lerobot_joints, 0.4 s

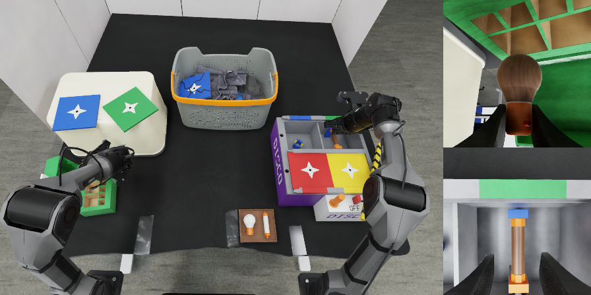R joints -15 118 -105 3 63 -16, 475 -417 152, 31 -1 -95, 1 -100 2, 37. L joints -10 106 -55 63 60 50, 344 410 118, 22 74 -64, -96 27 -1, 19. Camera -4 -7 857, 50 -2 -87, 1 -100 2
{"right_j1.pos": -15.3, "right_j2.pos": 117.8, "right_j3.pos": -104.8, "right_j4.pos": 3.0, "right_j5.pos": 62.6, "right_j6.pos": -16.4, "right_grip.pos": 37, "left_j1.pos": -9.9, "left_j2.pos": 106.3, "left_j3.pos": -54.7, "left_j4.pos": 62.9, "left_j5.pos": 59.6, "left_j6.pos": 50.2, "left_grip.pos": 19}

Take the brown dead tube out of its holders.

{"right_j1.pos": -15.5, "right_j2.pos": 118.1, "right_j3.pos": -105.0, "right_j4.pos": 2.9, "right_j5.pos": 62.2, "right_j6.pos": -16.2, "right_grip.pos": 36, "left_j1.pos": -10.1, "left_j2.pos": 106.4, "left_j3.pos": -54.8, "left_j4.pos": 63.0, "left_j5.pos": 60.0, "left_j6.pos": 50.6, "left_grip.pos": 7}
